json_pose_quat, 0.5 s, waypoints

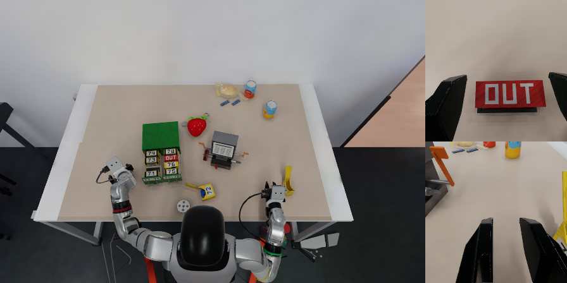R 294 -260 101, 97 4 -26, 4 -100 -1, 24. L 323 394 80, 53 52 -67, 69 -73 -2, 72. Camera -108 -15 1107, 51 1 -86, 5 -100 2
{"right": {"position": [0.294, -0.260, 0.101], "rotation": [0.016, -0.793, -0.012, -0.609], "gripper": 0.024}, "left": {"position": [0.323, 0.394, 0.080], "rotation": [0.160, -0.850, -0.333, -0.376], "gripper": 0.072}}

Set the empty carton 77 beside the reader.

{"right": {"position": [0.242, -0.355, 0.058], "rotation": [0.064, -0.791, -0.076, -0.604], "gripper": 0.039}, "left": {"position": [0.324, 0.394, 0.087], "rotation": [0.158, -0.849, -0.333, -0.378], "gripper": 0.073}}
